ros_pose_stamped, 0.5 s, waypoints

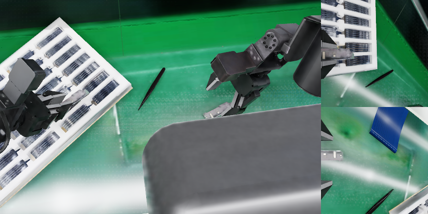R 357 -103 54, -17 49 -86, 94 33 0, 62. L 375 240 86, 41 -54 -73, -80 -59 -1, 18. Camera 45 66 881, 35 -4 -94, -11 -99 0
right_pose: {position: {x: 0.3569, y: -0.1030, z: 0.0542}, orientation: {x: -0.558, y: -0.786, z: -0.157, w: 0.218}}
right_gripper: {position: 0.0616}
left_pose: {position: {x: 0.3754, y: 0.2395, z: 0.0862}, orientation: {x: 0.831, y: -0.420, z: 0.327, w: 0.162}}
left_gripper: {position: 0.0183}

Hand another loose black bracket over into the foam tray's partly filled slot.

right_pose: {position: {x: 0.3558, y: -0.1201, z: 0.0334}, orientation: {x: -0.552, y: -0.791, z: -0.151, w: 0.217}}
right_gripper: {position: 0.0620}
left_pose: {position: {x: 0.3750, y: 0.2610, z: 0.0650}, orientation: {x: 0.839, y: -0.405, z: 0.327, w: 0.157}}
left_gripper: {position: 0.0000}
